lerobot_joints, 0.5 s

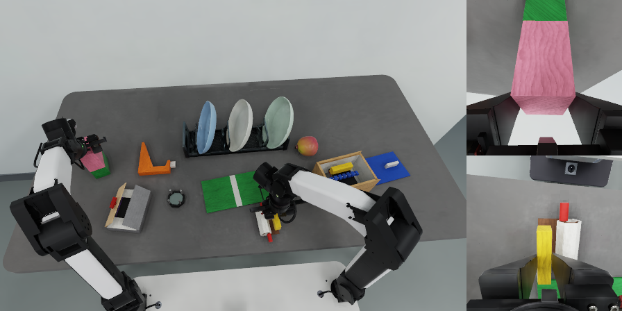R joints 39 97 63 -57 0 33, 219 -123 60, 0 -1 -100, -11 99 -1, 18. L joints 23 109 85 -27 3 2, 468 494 131, 59 20 -78, -34 94 -2, 52. Camera -85 25 878, 55 -3 -83, -6 -100 -1
{"right_j1.pos": 38.6, "right_j2.pos": 96.7, "right_j3.pos": 63.0, "right_j4.pos": -57.3, "right_j5.pos": 0.5, "right_j6.pos": 33.0, "right_grip.pos": 20, "left_j1.pos": 22.7, "left_j2.pos": 109.1, "left_j3.pos": 85.0, "left_j4.pos": -27.2, "left_j5.pos": 3.0, "left_j6.pos": 1.9, "left_grip.pos": 58}

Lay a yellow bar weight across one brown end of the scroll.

{"right_j1.pos": 38.4, "right_j2.pos": 98.9, "right_j3.pos": 58.3, "right_j4.pos": -49.7, "right_j5.pos": -0.3, "right_j6.pos": 33.4, "right_grip.pos": 4, "left_j1.pos": 22.6, "left_j2.pos": 109.1, "left_j3.pos": 85.0, "left_j4.pos": -27.2, "left_j5.pos": 2.8, "left_j6.pos": 1.9, "left_grip.pos": 43}
